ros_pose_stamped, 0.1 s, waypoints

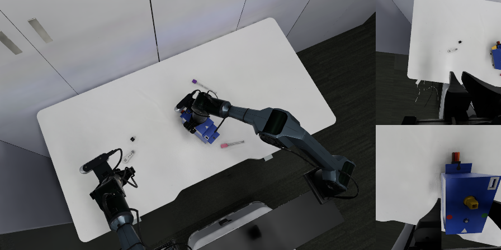R 401 -12 85, 1 0 -100, 38 -92 0, 84. L 298 352 271, 30 5 -95, 15 -99 0, 20. Camera 132 192 1229, 23 -13 -96, -43 -90 2
right_pose: {position: {x: 0.4009, y: -0.0124, z: 0.0847}, orientation: {x: 0.981, y: 0.195, z: 0.003, w: 0.001}}
right_gripper: {position: 0.0841}
left_pose: {position: {x: 0.2984, y: 0.3515, z: 0.2709}, orientation: {x: -0.985, y: -0.075, z: -0.154, w: 0.013}}
left_gripper: {position: 0.0201}

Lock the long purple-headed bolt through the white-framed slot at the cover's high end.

right_pose: {position: {x: 0.4002, y: -0.0120, z: 0.0877}, orientation: {x: 0.981, y: 0.192, z: -0.001, w: 0.003}}
right_gripper: {position: 0.0850}
left_pose: {position: {x: 0.2977, y: 0.3514, z: 0.2703}, orientation: {x: -0.985, y: -0.075, z: -0.154, w: 0.010}}
